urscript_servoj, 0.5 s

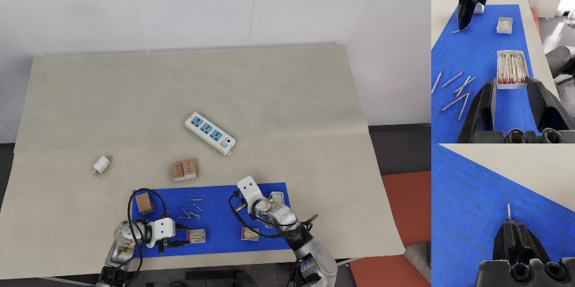R joints -53 -37 43 12 62 56 -8, 359 -76 15, 48 31 -82, 54 -84 1, 0. L joints -16 46 -12 2 -19 9 -75, 242 90 55, 5 -88 -48, -100 -6 1, 32. Camera 60 19 1020, 44 -1 -90, 0 -100 1
servoj([-0.9225, -0.6452, 0.7512, 0.2151, 1.0893, 0.9784, -0.1332]) # right
rq_move(254) # right
servoj([-0.2758, 0.8007, -0.2062, 0.0342, -0.3259, 0.1528, -1.3163]) # left
rq_move(157) # left

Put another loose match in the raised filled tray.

servoj([-0.9947, -0.6741, 0.7477, 0.1477, 1.1306, 1.0894, -0.0969]) # right
rq_move(255) # right
rq_move(161) # left
